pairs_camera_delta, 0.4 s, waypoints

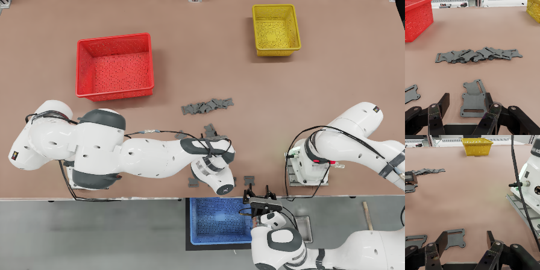R 254 233 1051, 12 -60 79, 99 12 -6, 67. L 32 0 1149, -15 -59 80, 99 -14 8, 63. Camera 1128, 0 -30 -95

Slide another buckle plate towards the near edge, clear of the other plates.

R: position x=-4 y=+0 z=+2 rotation rx=+0.4 ry=-0.5 rz=-0.3 grip=-1 | L: position x=+7 y=-6 z=+10 rotation rx=+0.8 ry=+1.6 rz=+1.7 grip=+1
